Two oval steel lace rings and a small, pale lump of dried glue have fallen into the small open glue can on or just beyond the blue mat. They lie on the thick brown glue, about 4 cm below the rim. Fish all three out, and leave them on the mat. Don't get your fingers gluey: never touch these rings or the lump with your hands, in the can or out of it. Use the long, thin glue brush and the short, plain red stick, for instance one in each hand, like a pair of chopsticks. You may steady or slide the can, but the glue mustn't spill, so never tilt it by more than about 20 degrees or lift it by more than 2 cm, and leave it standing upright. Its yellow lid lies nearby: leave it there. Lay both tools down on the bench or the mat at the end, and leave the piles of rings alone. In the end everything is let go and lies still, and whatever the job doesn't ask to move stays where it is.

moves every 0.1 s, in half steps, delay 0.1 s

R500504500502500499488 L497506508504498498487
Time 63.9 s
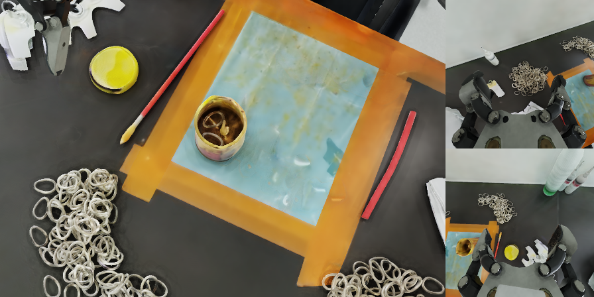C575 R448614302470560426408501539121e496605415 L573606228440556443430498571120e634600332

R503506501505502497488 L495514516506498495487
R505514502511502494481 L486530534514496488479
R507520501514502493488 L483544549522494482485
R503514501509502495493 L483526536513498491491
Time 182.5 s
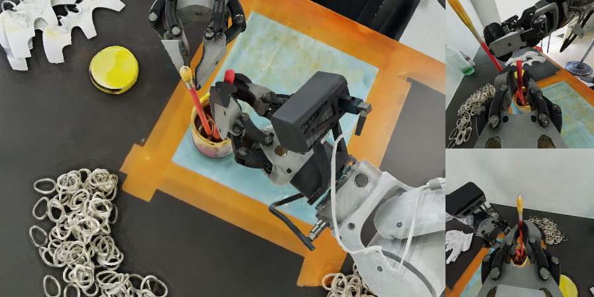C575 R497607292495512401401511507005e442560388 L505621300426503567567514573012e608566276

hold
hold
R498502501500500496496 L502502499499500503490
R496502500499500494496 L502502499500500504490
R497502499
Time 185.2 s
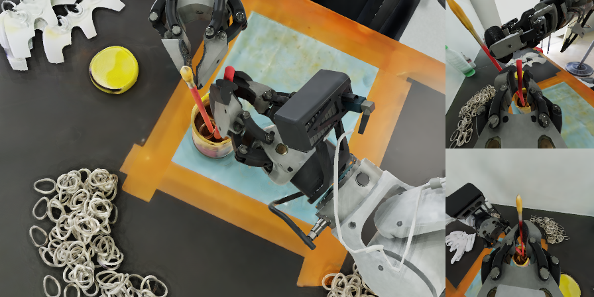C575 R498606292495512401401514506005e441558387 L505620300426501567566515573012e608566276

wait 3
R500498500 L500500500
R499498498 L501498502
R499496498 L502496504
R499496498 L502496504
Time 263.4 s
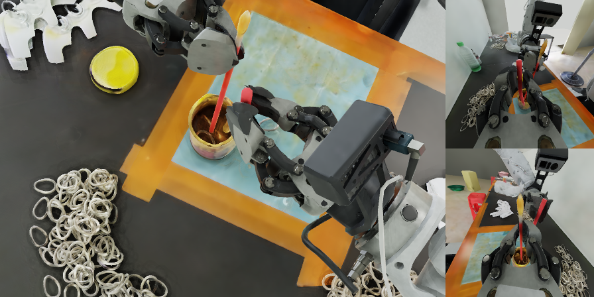C575 R509607300579500438439484422006e439550389 L509606290422499562562501578012e617558272

R493498495
R495500494
R495500494
R495502496
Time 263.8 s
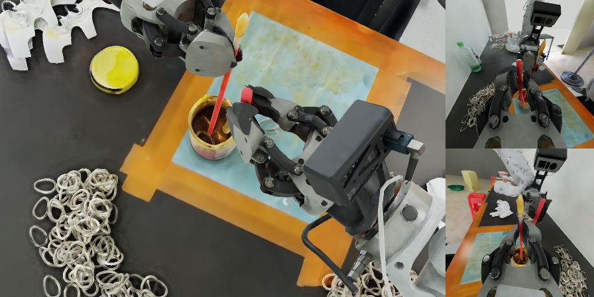C575 R509607299579500438439484422006e439550389 L509606290422499562562501578012e617558272

R496502497
R496502497
R496502497
R496500497
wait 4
R496500497
R496498497
R496496497
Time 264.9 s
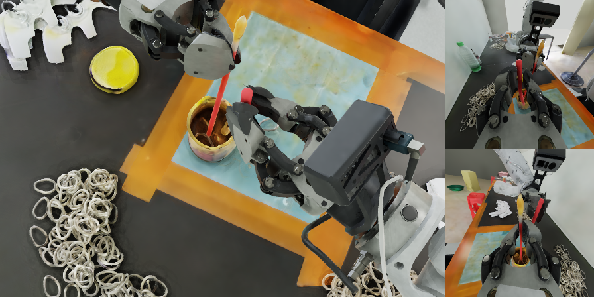C575 R508608299578500438439484423006e439550389 L509606290422499562562501578012e617558272

R496494497
R498490496
R498488496
R501484497
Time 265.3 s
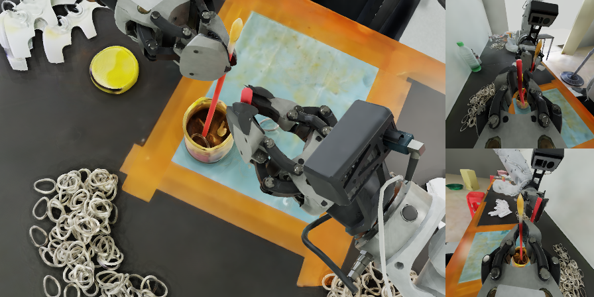C575 R507607298578502437439484423006e439549389 L509606290422499562562501578012e617558272

R503482496
R503482496
R503486496
R504488498
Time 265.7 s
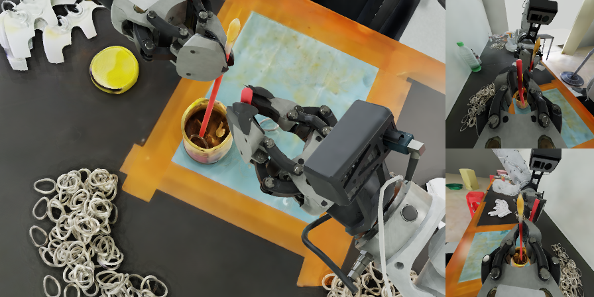C575 R507606298578502437438484423006e439549389 L509606290422499562562501578012e617558272

R504490500
R504490500
R504490500
R504490500
R504490500
R504494500
hold
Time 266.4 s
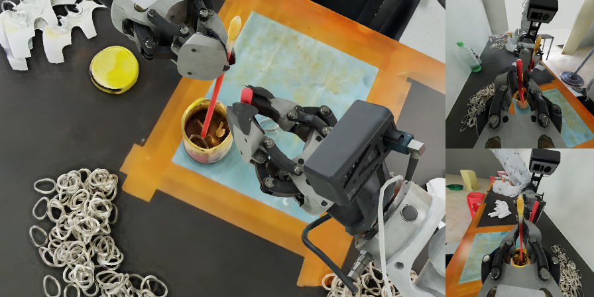C575 R507605298578501438439484423006e439549389 L509606290422499562562501578012e616558272

hold
hold
R505500509496500502495 L486500503
R511502517494500505495 L473500505496500502490
R512508523492500506495 L461502516493500504490
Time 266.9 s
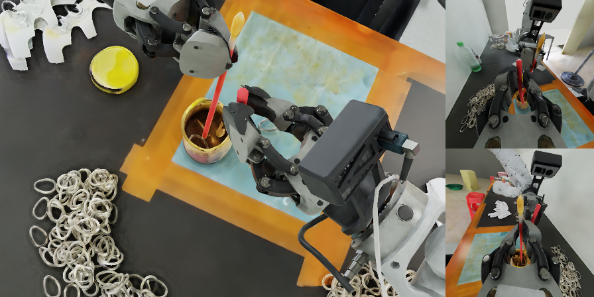C575 R508605299578500438439481423006e438549390 L506606290422499562562502578012e614558272

R513510525492500506495 L455504521491500505490
R507510517 L462506526494502505490
R502510508 L473512525494500505490
R499510503 L486528516
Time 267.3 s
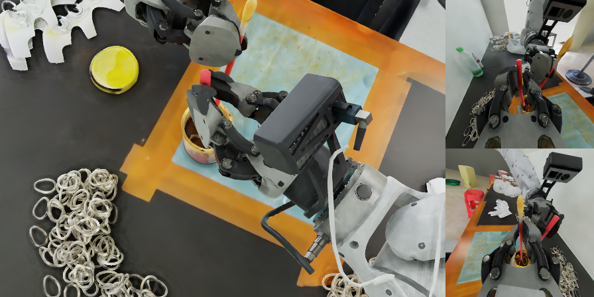C575 R510606302578499438439476424006e438549391 L499607294421500562562509578012e609560273

R499510503 L495540507
R501508502 L498532501
R501508502 L500530500
R501506502 L500528500
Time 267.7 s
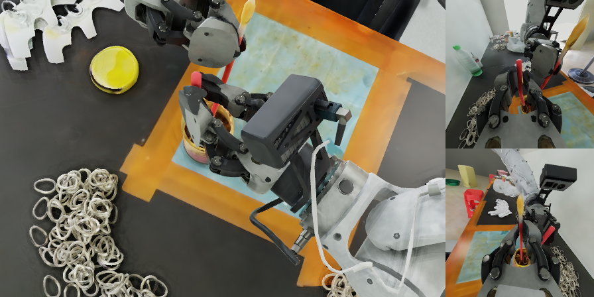C575 R510607302578499438439476424006e438550391 L497612295421500562562510578012e606564275

R499506503 L501532502
R499506503 L501522502
R500506500 L501518502
R500504500 L501516502
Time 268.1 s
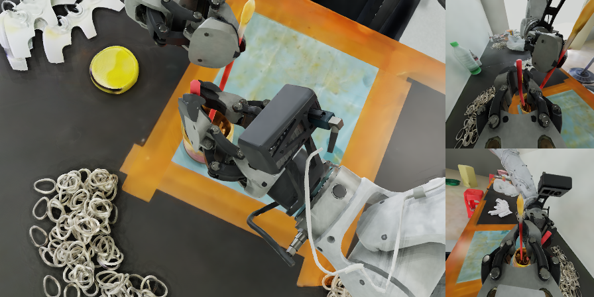C575 R510607302578500438439476424006e439550391 L497616295421500562562509578012e604566277

R500504500 L501518502
L503514501
L503514501
L501514502
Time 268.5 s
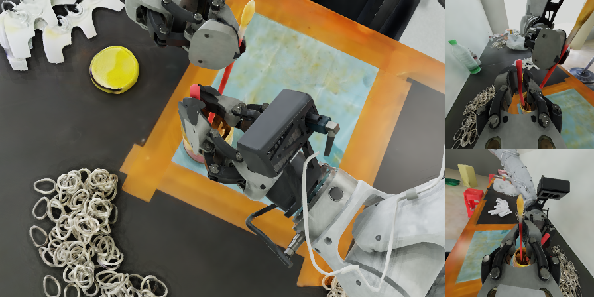C575 R510608302578500438439476424006e439550391 L497619295421500562562509578012e602567277

L502514504
L502512504
L503508501
L504508503
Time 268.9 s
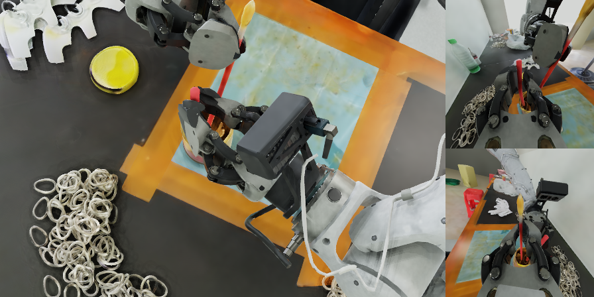C575 R510608302578500438440476424006e439550391 L497620295421499562561510578012e602568278

L504508503
L504508503
L504508503
L504508503
L504506503
L502506504
L501506502
L501506502
L503506501
L504506503
L504506503
L503506501
L503506501
R497500499 L503502501
L504498503
R497500499
R496500497
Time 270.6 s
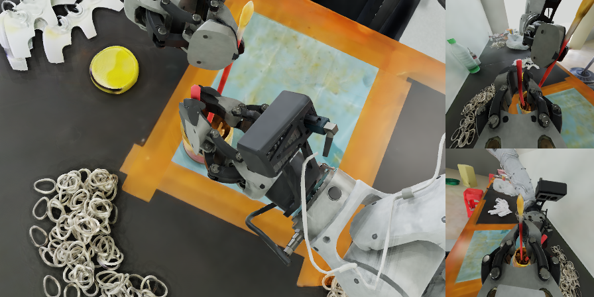C575 R509608302578500438439476424006e439550391 L498620295421500562562509578012e602568278

R496500497 L501502497
R495500496 L501504497
R495500496 L499504498
R495500494 L499504498
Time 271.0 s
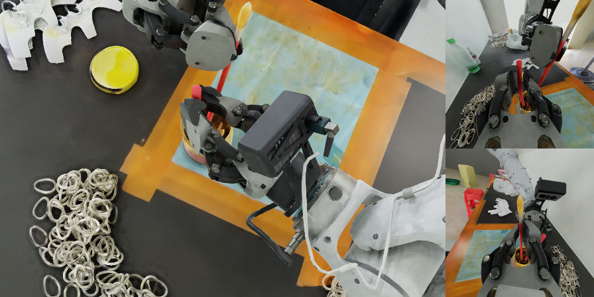C575 R509608302578500438440476424006e439550390 L498620295422500562562509578012e602568278

R497500495 L500504500
R497502495 L502504499
R495502496 L502504499
R496504497
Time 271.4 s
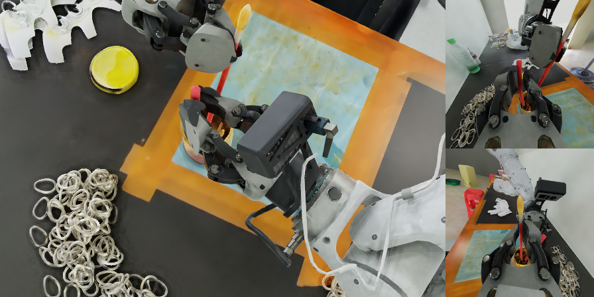C575 R509608301579499438440476424006e439550390 L497620295421500562562509578012e602568278

R496504497
R496504497
R496504497
R496504497
R496504497
R496502497
R495502498
R496502497
R497502499
R497502499
R497502499
R497502499
R497502499
hold
R499500498
hold
R499498498
R499496498
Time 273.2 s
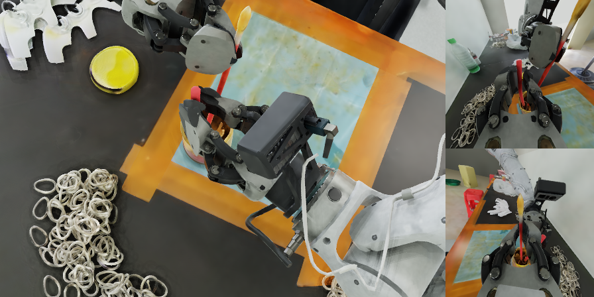C575 R509608301578500438440476424006e439550390 L497620295421500562562509578012e602568278

R498492496
R496490497
R496486497
R497484495
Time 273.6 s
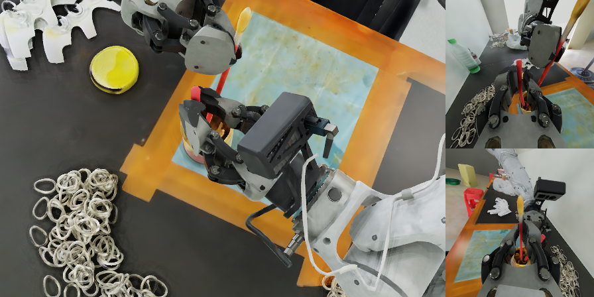C575 R509608301578501438440477424006e439550390 L497620295421499562561509578012e602568278

R497482495
R497484495 L501504502
R500486496 L501504502
R504488498
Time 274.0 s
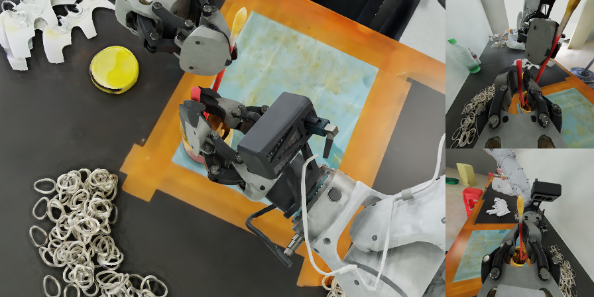C575 R508606299578501437439476424006e438549390 L497620295421499562561509578012e602568278

R504490500
R504492500
R503492501
R504492503
R504492500
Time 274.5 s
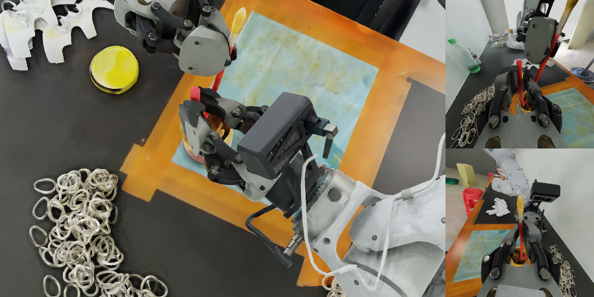C575 R508606299578500438439476424006e438549390 L497620295421499562561509578012e602568278

R503494501
hold
hold
hold
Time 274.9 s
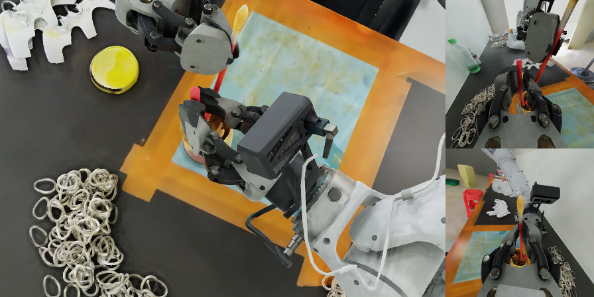C575 R508605299578500438439476424006e438549391 L497620295421499562561509578012e602568278

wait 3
R503502505502500499508
R506504511
R506510511
R506516508
R505514504
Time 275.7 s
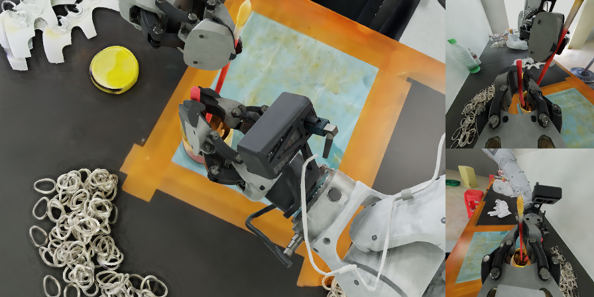C575 R509606301578500438439477424006e438549391 L497620295421499562561509578012e602568278

R501512502
R497512499
R498510496
R497506495
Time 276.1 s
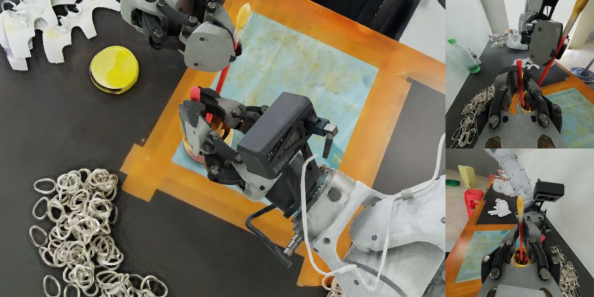C575 R509608301578500438439477424006e439550390 L497620295421499562561509578012e602568278

R497502495
R496502493
R497504495
R498506496
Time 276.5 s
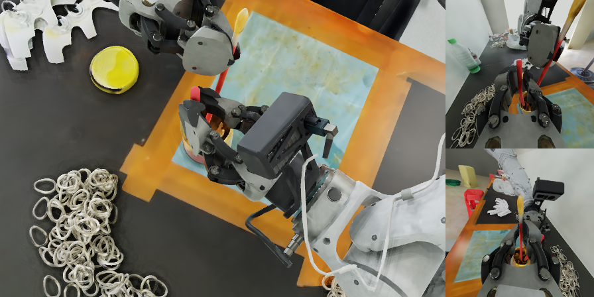C575 R508608300578500438440477424006e439550390 L497620295421499562561509578012e602568278

R498504496
R498504496
R496504497
R497504499
R497504499
R497504499
R497504499
R497504499
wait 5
R500500500
R500496500
R499492498
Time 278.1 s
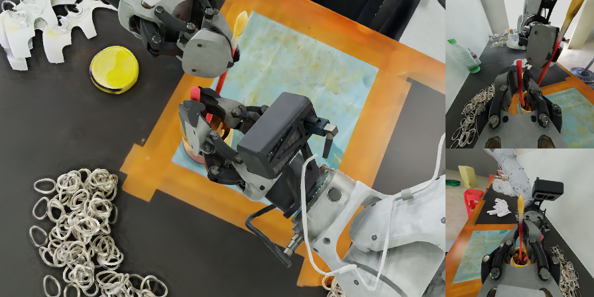C575 R508608300578500438439477424007e439550389 L497620295421499562561509578012e602568278

R497488499
R499486498
R499486498
R502490499
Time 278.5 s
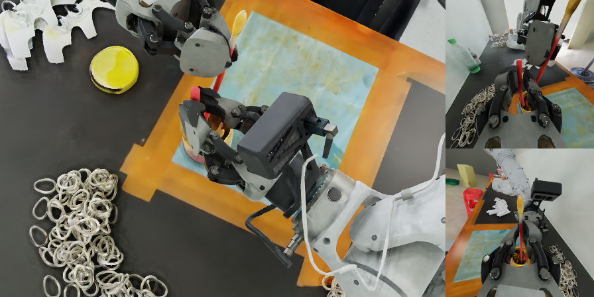C575 R507607299578501437439477424007e439549390 L497620295421500562561509578012e602568278

R503492501
R504494503
R505494502
R505494502
R505494502
R503494501
hold
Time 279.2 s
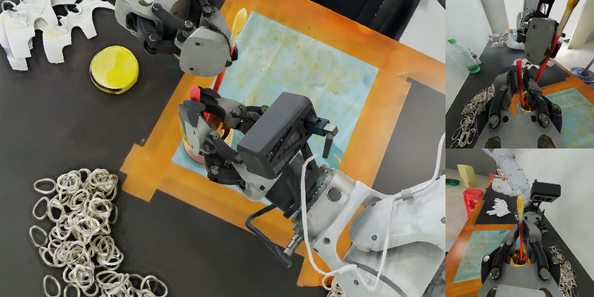C575 R508606299578500438439477424007e439549390 L497620295421500562561509578012e602568278

hold
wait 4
R489496506500498496500 L505492497503502501508
R480492510500498491500 L510480493506502503500
R471496504503500489500 L520476490506500508500
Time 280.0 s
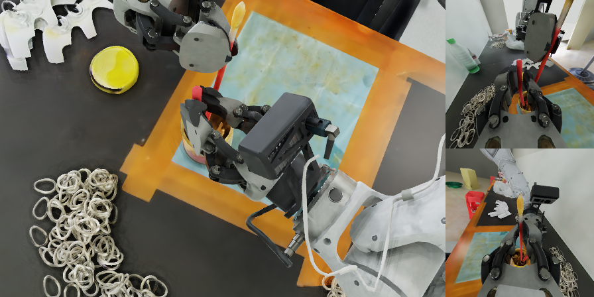C575 R506604300579497439439479423007e438549390 L499620295422499563563508578012e603568278

R469498500507500487500 L526472489504498512500
R468498481513500486500 L528478506497498513500
R471500466519500488500 L527484517494500514500
R482500457517500493500 L517488527492500511500
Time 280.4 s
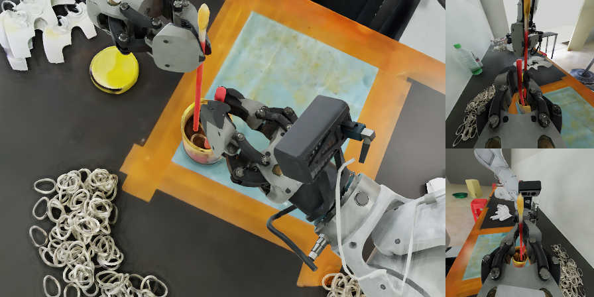C575 R500603297579495438438493422007e439549389 L505617295422494562561515578012e607567277

R490502460514500497500 L507490526490500507500
R497502472510500497500 L502488521494500505500
R502504481507500501500e503506494 L494492514495500503500
R504508487 L488494511496500500500
